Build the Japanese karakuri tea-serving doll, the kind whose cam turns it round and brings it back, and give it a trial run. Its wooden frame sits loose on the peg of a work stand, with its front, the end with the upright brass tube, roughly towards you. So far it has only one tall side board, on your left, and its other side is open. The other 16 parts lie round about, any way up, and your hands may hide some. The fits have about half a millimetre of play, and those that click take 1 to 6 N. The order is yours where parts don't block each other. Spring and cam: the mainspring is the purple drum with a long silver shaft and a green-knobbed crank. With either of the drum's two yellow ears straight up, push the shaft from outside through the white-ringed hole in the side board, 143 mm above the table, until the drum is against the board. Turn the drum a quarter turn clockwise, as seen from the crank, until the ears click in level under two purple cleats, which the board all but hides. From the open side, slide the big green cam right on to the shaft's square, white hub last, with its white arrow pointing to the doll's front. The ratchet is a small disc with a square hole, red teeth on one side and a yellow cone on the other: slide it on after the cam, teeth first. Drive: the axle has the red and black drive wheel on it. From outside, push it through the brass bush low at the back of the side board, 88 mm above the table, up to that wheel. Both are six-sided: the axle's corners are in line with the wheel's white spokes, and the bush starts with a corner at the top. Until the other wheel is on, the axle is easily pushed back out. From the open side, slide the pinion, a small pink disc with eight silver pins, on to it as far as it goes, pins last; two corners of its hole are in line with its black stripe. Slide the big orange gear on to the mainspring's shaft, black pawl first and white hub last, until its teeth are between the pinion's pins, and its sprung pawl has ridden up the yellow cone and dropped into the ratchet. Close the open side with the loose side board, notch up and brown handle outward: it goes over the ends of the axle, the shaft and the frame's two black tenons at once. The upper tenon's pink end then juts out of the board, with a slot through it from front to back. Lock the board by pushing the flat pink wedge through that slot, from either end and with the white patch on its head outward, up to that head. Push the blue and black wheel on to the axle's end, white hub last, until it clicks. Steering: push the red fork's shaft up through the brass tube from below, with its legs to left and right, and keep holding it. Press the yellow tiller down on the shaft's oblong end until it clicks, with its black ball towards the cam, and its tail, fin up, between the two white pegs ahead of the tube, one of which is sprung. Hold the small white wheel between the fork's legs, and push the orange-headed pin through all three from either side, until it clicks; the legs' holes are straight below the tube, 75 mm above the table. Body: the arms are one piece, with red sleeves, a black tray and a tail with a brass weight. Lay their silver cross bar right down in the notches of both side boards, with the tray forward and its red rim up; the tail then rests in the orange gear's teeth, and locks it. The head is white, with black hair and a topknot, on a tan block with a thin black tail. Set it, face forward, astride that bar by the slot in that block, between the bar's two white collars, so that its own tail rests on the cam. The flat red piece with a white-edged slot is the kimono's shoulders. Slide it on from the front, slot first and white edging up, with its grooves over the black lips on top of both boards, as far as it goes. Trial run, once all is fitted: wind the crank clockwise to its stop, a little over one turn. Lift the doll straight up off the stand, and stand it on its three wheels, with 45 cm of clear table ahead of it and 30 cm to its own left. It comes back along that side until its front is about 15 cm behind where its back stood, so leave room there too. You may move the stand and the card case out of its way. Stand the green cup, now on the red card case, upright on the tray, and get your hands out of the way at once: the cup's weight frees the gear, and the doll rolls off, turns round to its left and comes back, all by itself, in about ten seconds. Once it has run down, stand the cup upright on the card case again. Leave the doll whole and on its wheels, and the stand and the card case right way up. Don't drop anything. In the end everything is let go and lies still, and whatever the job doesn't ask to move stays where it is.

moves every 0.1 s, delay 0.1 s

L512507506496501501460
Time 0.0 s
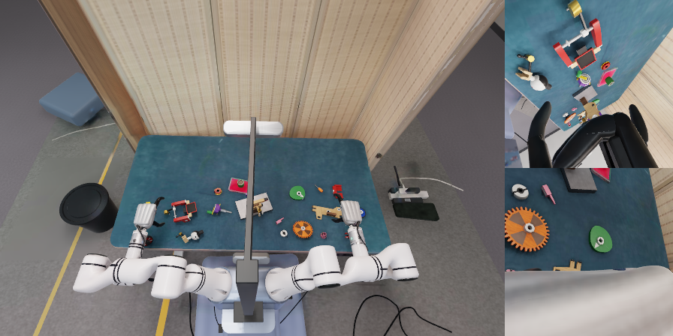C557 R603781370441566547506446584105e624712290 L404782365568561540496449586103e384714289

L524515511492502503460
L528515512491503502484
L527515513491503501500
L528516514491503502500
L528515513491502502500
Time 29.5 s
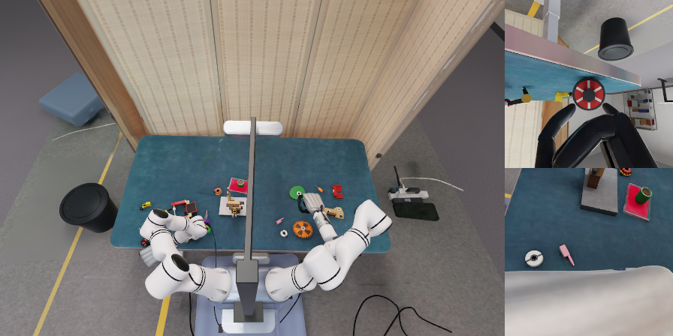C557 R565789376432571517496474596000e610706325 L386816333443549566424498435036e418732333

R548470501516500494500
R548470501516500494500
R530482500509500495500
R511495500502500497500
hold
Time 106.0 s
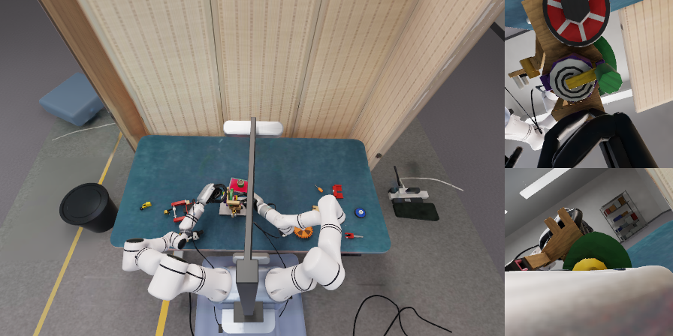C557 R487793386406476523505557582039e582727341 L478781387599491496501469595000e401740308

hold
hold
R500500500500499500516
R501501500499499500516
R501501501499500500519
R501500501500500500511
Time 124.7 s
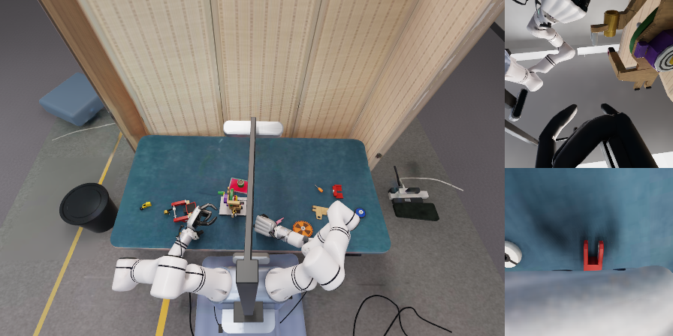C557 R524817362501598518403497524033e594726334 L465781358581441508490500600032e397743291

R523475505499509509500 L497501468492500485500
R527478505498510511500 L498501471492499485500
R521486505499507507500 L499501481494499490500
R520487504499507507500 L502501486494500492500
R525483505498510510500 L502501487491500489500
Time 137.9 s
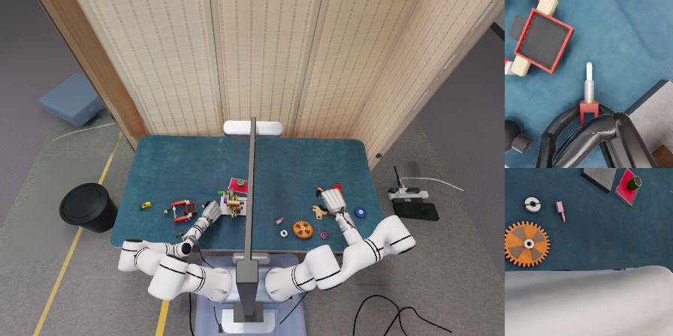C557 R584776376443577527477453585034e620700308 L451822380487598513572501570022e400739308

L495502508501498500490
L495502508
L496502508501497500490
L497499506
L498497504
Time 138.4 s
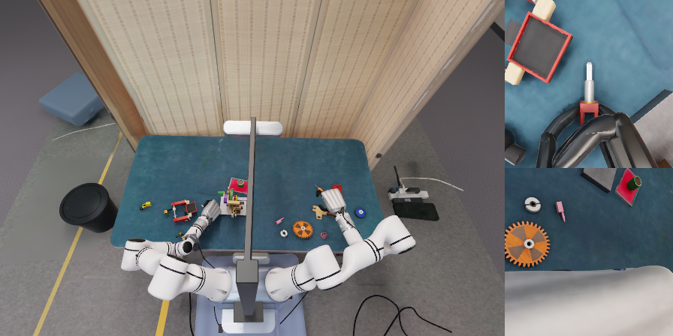C557 R584776376443577527477453585034e620700308 L450824382486598512570501571022e401741309

L498496504
L498496504
L498496504
L498496504
L499498503
L499499502
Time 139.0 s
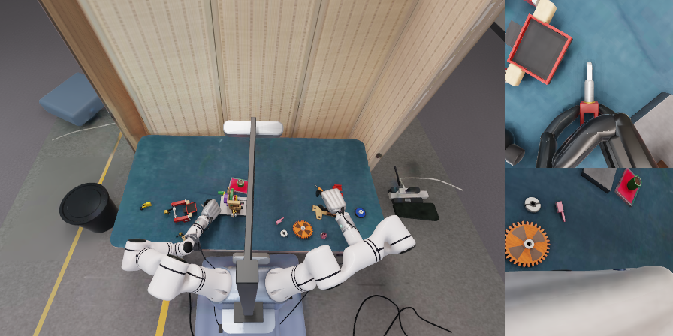C557 R584776376443577527477453585034e620700308 L450824383487598513570500572022e401741309

hold
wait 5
L500503500
L500506500500501501490
L500506499
L501506498
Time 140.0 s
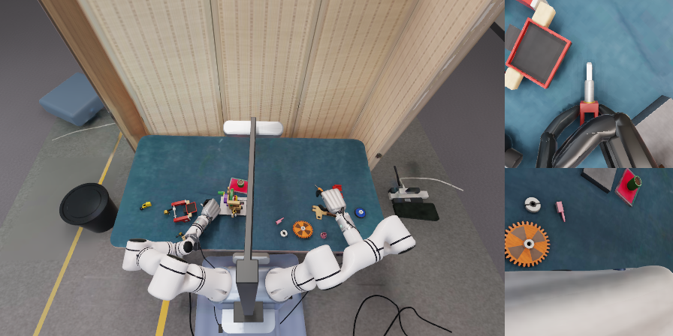C557 R584776376443577527477453585034e620700308 L449825384486598513570500572022e402742309

L501507498
L501507498
L501507498
L502504498
L502502498
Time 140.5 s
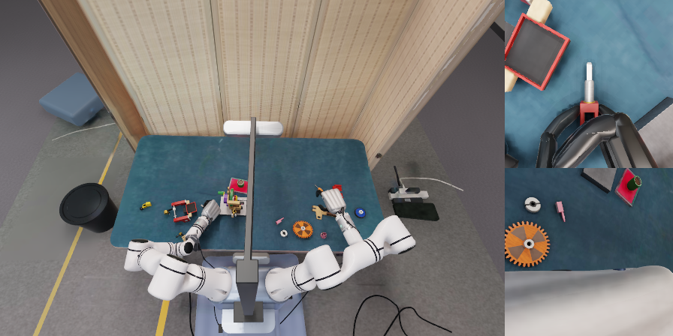C557 R584776376443577527477453585035e620700308 L449827384486598513570500572022e403743309

L501502498
L501502498
L501502498
L501502498
L501501498
L500500500
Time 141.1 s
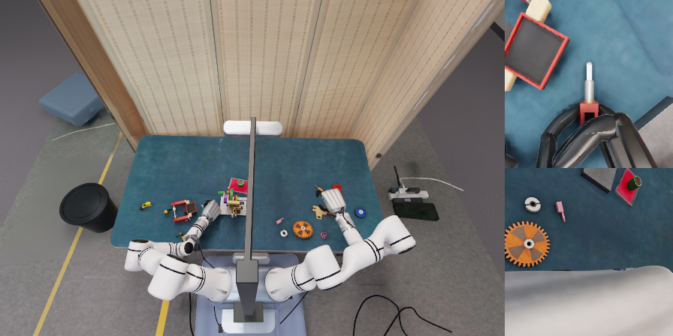C557 R584776376443577527477453585035e620700308 L449827384486598514570500571022e403743309

hold
hold
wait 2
L500499499500500500516
L500499499500500500516
L500498499501500500512
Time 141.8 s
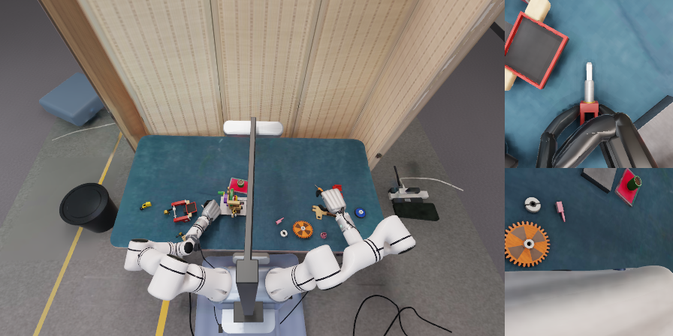C557 R584776376443577527477453585035e620700308 L449827383486598513570501571027e403743309

L499497499501499500505
L500498500501500500510
L500498501501500500509
L499498501501500501506
hold
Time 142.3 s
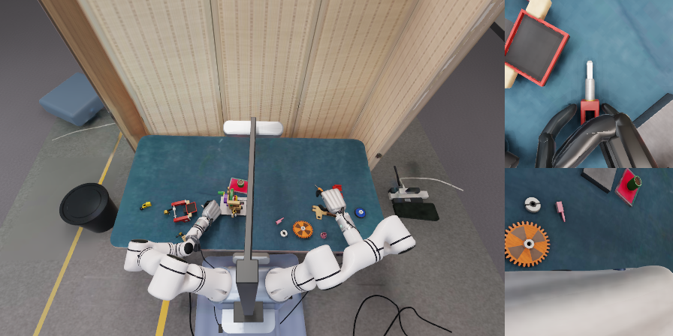C557 R584776376443577527477453585035e620700308 L449827383485598514570501571034e403742308

hold
hold
L501494500
L502487499
L502482499499500499500
L501480498498500498500
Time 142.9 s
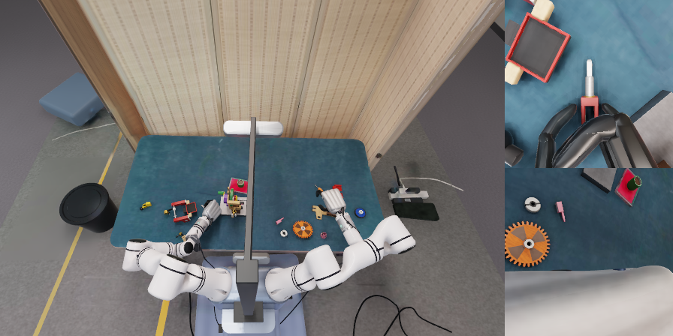C557 R584776376443577527477453585035e620700308 L450823382485598513570501571034e401741308

L500482499496500495500
L499484500495501493500
L496490501493502492500
L495495501490502490500
L494497503489502489500
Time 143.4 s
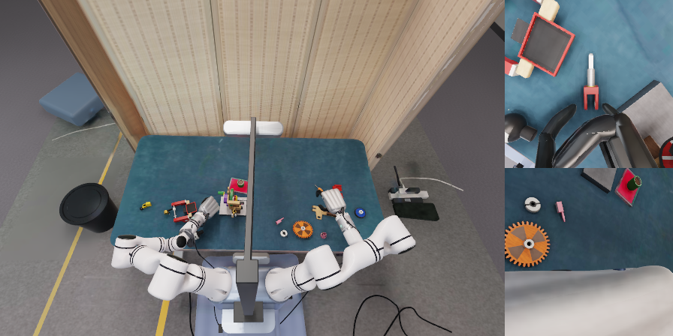C557 R584776376443577527477453585035e620700308 L451817381500600502571499571034e395731309

L492498504489502489500
L491499503489502490500
L490500504489502491500
L492500506490502492500
L493499508490502492500
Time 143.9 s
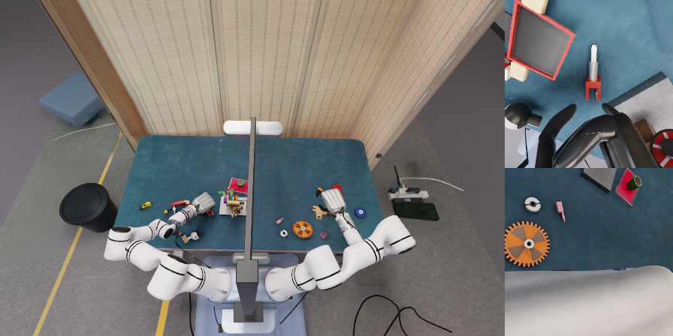C557 R584776376443577527477453585035e620700308 L449817381528593475570498571034e395721316

L495500509489501490500
L495501510490501490500
L498503509490502491500
L500505508490502491500
L501504507494502494500
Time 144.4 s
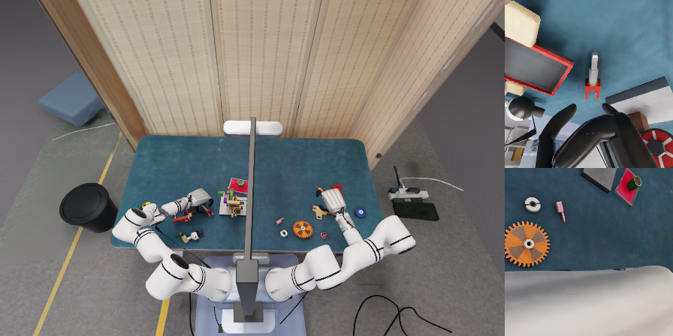C557 R584776376443577527477453585035e620700308 L447817385547576456568500573034e404718328

L501503503
L502500500
hold
hold
hold
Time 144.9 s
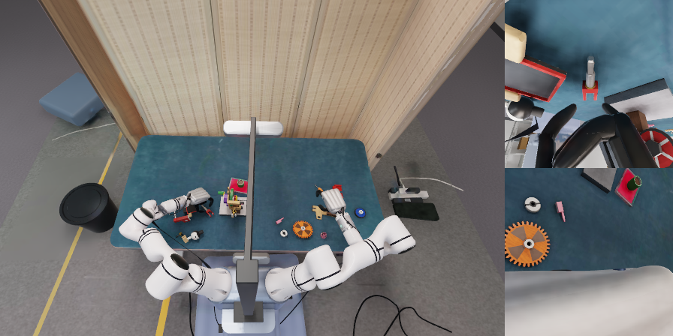C557 R584776376443577527477453585035e620700308 L447818385547575454570500572034e407722330

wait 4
L504507496
L508512493
L508512492
L507509494
L506508495
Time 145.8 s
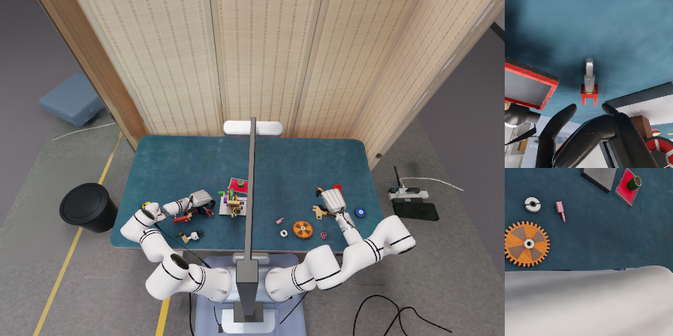C557 R584776376443577527477453585035e620700308 L450822383547575454570500571035e407724329

L505507495
L504506495
L504505496
L504505496
L503503497
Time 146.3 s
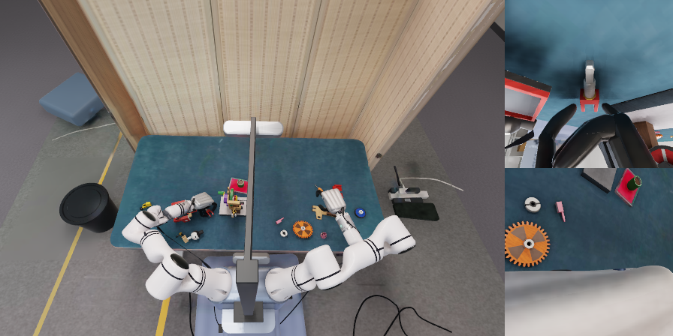C557 R584776376443577527477453585035e620700308 L451825381547575454570500571035e408726329

L502502498
L501501499500499499489
L501501499500499499489
hold
hold
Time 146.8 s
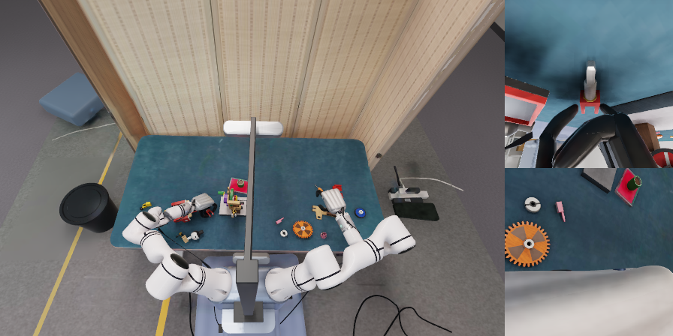C557 R584776376443577527477453585035e620700308 L452826381548575454570500572029e408727328

hold
hold
L501501500500500500474
L501503500500500500474
L501503500500500500482
L500502499499500501482
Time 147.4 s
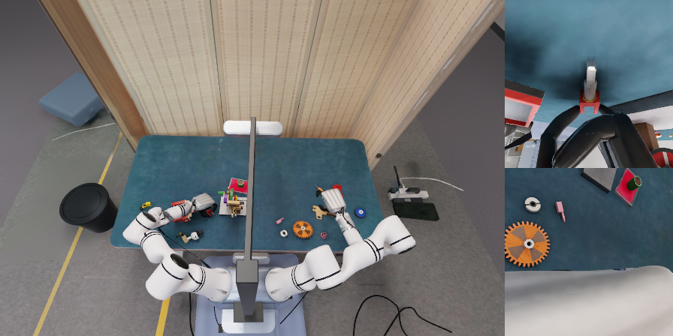C557 R584776376443577527477453585035e620700308 L453826381548575455569499572023e408728328

L499502498499500501482
L499502499
L499502499
L499502498
L499502499
L499502499
L499502499
L499502498
L499490498
L500479498
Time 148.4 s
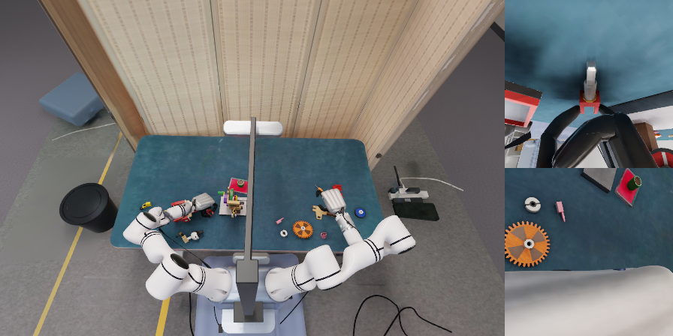C557 R584776376443577527477453585035e620700308 L453825380547575453570501572023e406725327

L503474500501496500490
L504477497501494500490
L506485490499490499490
L508490489499486500490
L510496486498483499490
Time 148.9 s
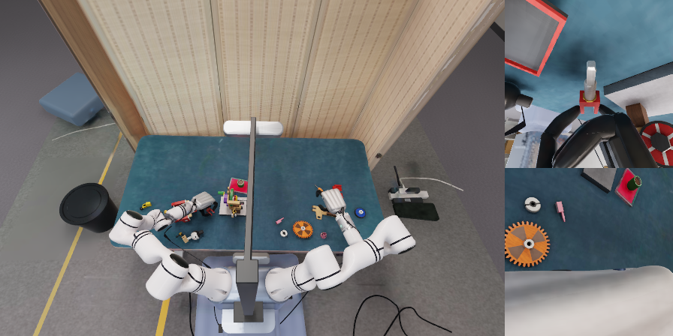C557 R584776376443577527477453585035e620700308 L455816378551577461562499579022e400718323

L511499485498482498490
L511503485497481497490
L513503488497480496490
L507502492498480497490
L501503493499481498490
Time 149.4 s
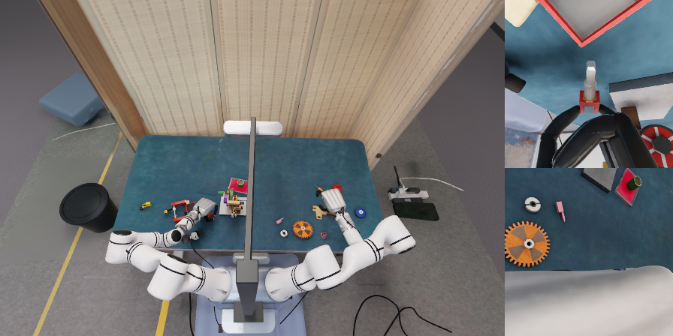C557 R584776376443577527477453585035e620700308 L458817373559577478534500594022e394726311

L497505495500484499490
L496507495500488499490
L497505496500493499490
L498504497500496499490
L498505498500497499490
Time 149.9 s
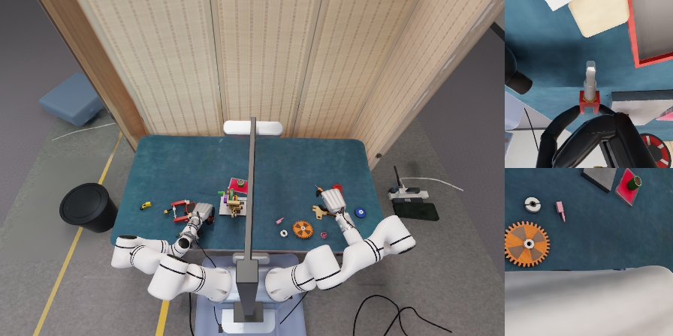C557 R584776376443577527477453585035e620700308 L456820371564576492513500599022e396733309

L497507499500497500490
L496507499
L496507499500498500490
L497505499
L499502499
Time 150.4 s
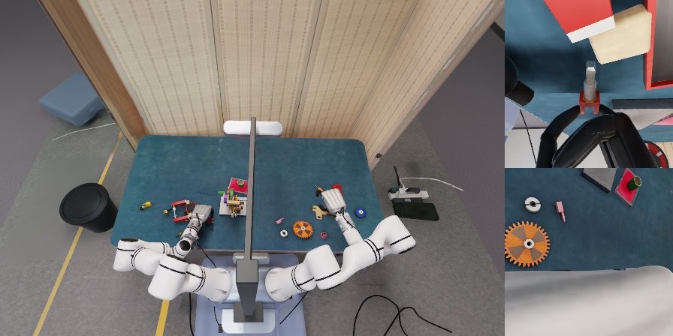C557 R584776376443577527477453585035e620700308 L455823370565576494509500600022e397736307

hold
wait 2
L499503500
L500506500
L500506499
L501506499
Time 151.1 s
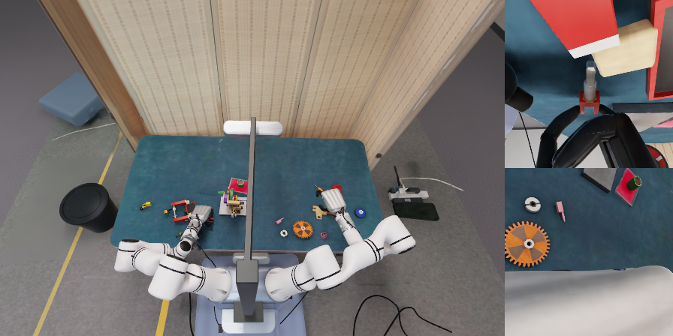C557 R584776376443577527477453585035e620700308 L455824370565576494509500600022e398737307

L500506500
L501506499
L501506499
L501504499
L500500500
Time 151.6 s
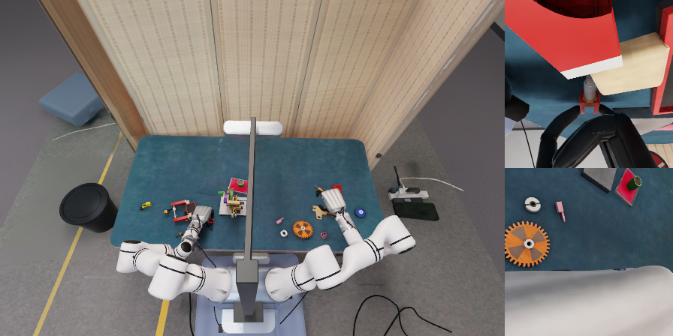C557 R584776376443577527477453585035e620700308 L455826371565576495509499600022e398738306

L500500500500500500490
hold
hold
hold
hold
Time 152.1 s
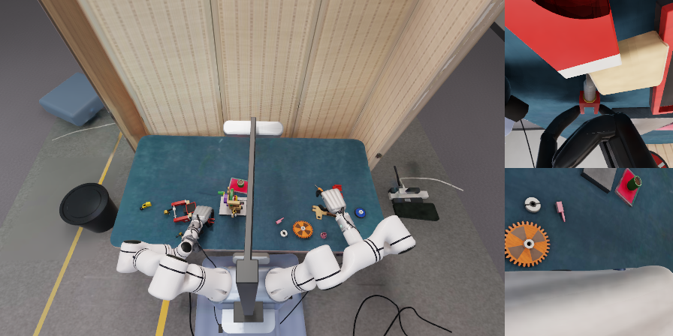C557 R584776376443577527477453585035e620700308 L455826371565576495509499600022e398739306

L500500500500500500516
L500499499500500500516
L499498499500500500512
L499498500500500500505
L499498500500500500510
L500499500500500500509
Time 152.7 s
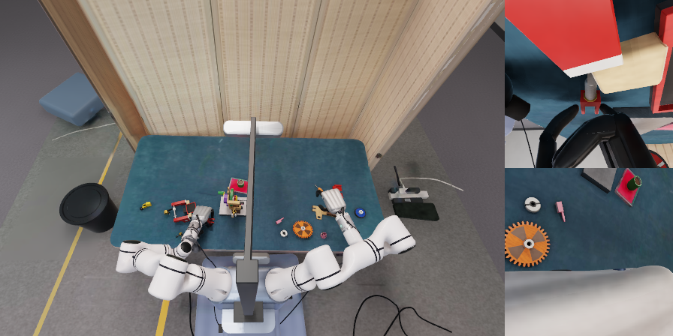C557 R584776376443577527477453585035e620700308 L455826370565576495509499600032e398738306

L500499500500500500506
hold
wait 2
L496495501
L492490501
L485485502
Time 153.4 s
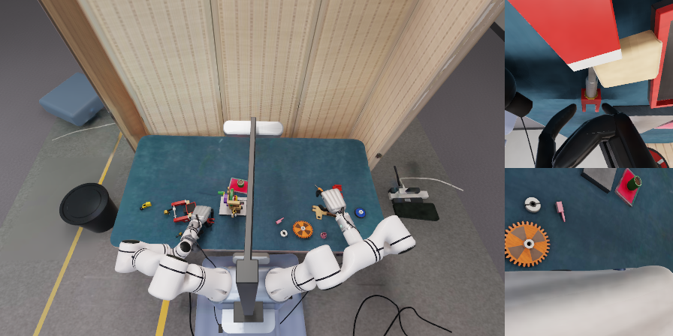C557 R584776376443577527477453585035e620700308 L453824370565576495509499600034e396735306

L481483501500499501500
L473482502500498504488
L469482502500497505488
L474485503500497504495
L473488502500497505500
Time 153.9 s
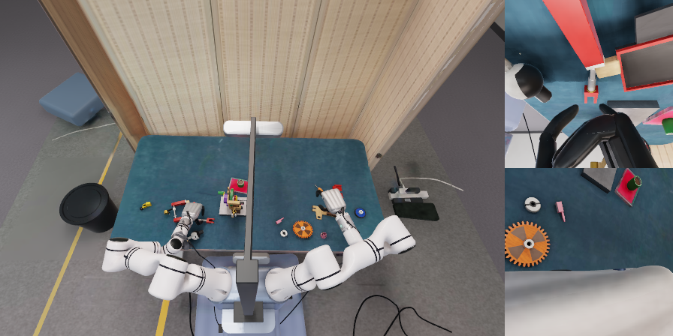C557 R584776376443577527477453585035e620700308 L442816371561579496506500600028e391727305

L469488502500497507500
L466488503500496507500
L466490504499496507500
L465492506499496507500e497479506
L465492508499497507500
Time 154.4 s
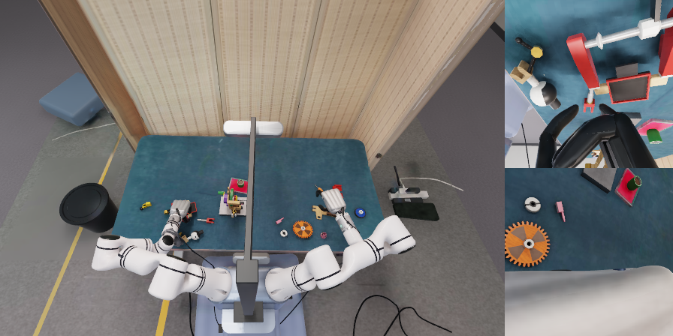C557 R584776376443577527477453585035e620700308 L425811372551586499499502600028e388717305

L464496509499497508500
L464499510499497508500
L465500510498497507500
L465501512498497507500
L466503514498497507500
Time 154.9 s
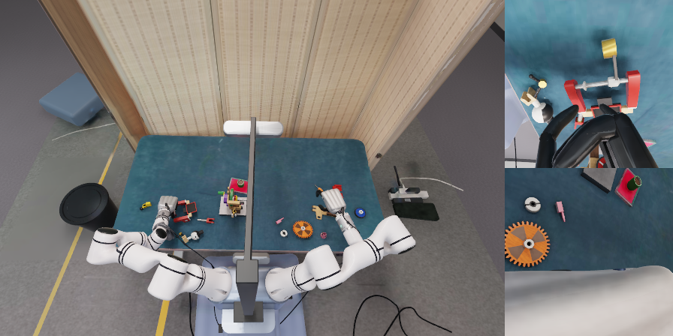C557 R584776376443577527477453585035e620700308 L408810377541591499493504600028e388711308

L467504514498498506500
L480502509499499504500
L479502508499498504500
L473504511499498505500
L466503514499498506500
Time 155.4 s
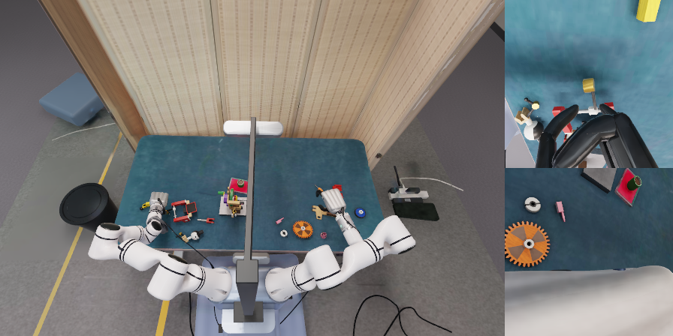C557 R584776376443577527477453585035e620700308 L394811382532595498489506599028e390709311

L481503509499499503500
L481502509499499503500
L474504511498498504500
L469503513499497505500
L481502509499499503500
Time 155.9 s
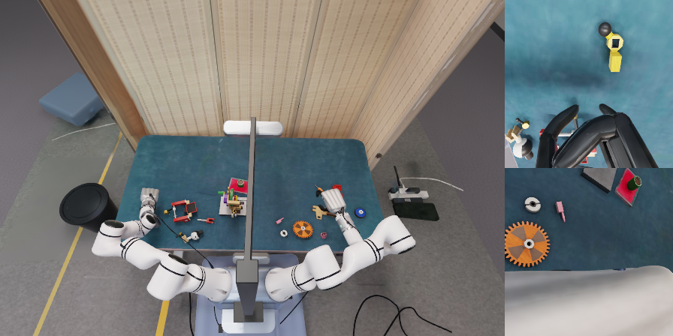C557 R584776376443577527477453585035e620700308 L378813389523597498484506598028e391711314

L486503507499500502500
L485502508499500502500
L485501507499499502500
L489501507
L492502505500500501500
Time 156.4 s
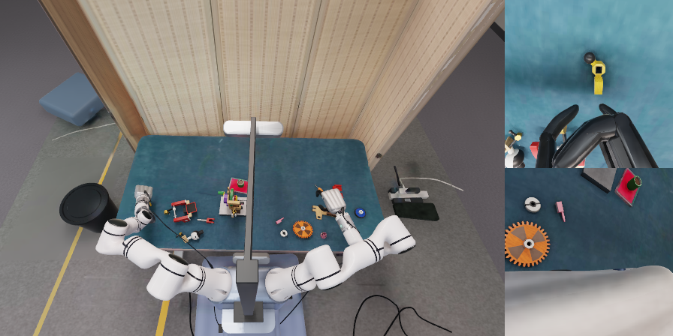C557 R584776376443577527477453585035e620700308 L371813392520598496482507598028e392713315

L494501504
L494501503500500501500e503501505
L493501503e504501506
L494500505499500502500
L494500504
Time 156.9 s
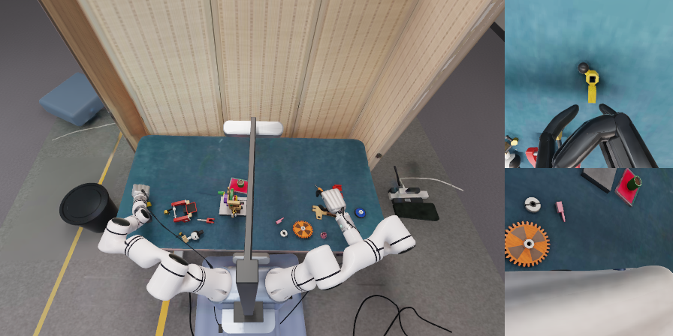C557 R584776376443577527477453585035e620700308 L366814393518598496481507598028e394714317

L498501503
hold
hold
hold
hold
